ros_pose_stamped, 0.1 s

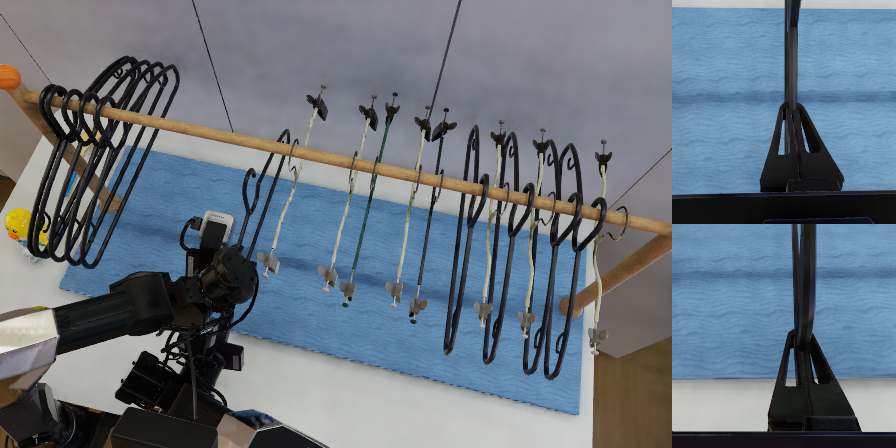R 241 69 85, 92 0 -40, 0 -100 0, 4. L 333 68 167, 76 0 -65, 1 -100 1, 4. Camera 51 -167 982, 41 10 -91, 24 -97 0
right_pose: {position: {x: 0.2408, y: 0.0688, z: 0.0851}, orientation: {x: 0.835, y: -0.002, z: 0.550, w: 0.001}}
right_gripper: {position: 0.0038}
left_pose: {position: {x: 0.3333, y: 0.0681, z: 0.1669}, orientation: {x: 0.908, y: 0.004, z: 0.419, w: 0.001}}
left_gripper: {position: 0.0037}

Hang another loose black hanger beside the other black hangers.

right_pose: {position: {x: 0.2409, y: 0.0685, z: 0.0852}, orientation: {x: 0.835, y: -0.002, z: 0.550, w: 0.001}}
right_gripper: {position: 0.0284}
left_pose: {position: {x: 0.3340, y: 0.0689, z: 0.1654}, orientation: {x: 0.909, y: 0.003, z: 0.416, w: -0.002}}
left_gripper: {position: 0.0000}
